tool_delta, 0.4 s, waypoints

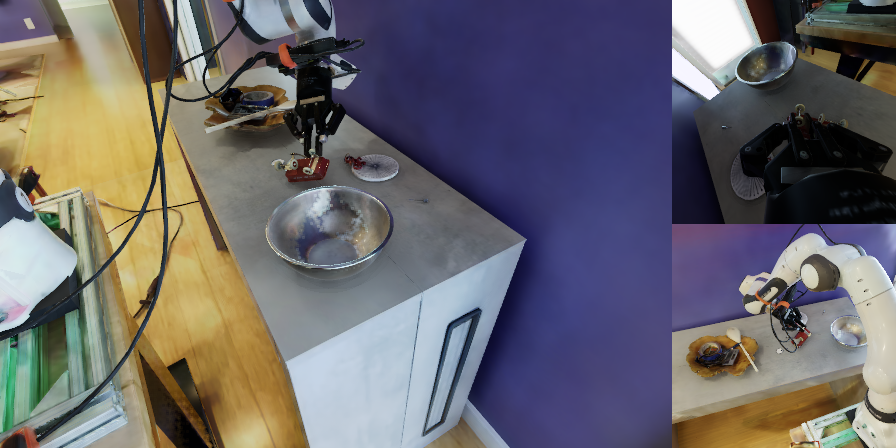R -66 360 662, -4 62 -78, -95 22 22, 20. Camera 439, -4 64 76, 100 6 0

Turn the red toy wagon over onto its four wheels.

R530505501497478541480
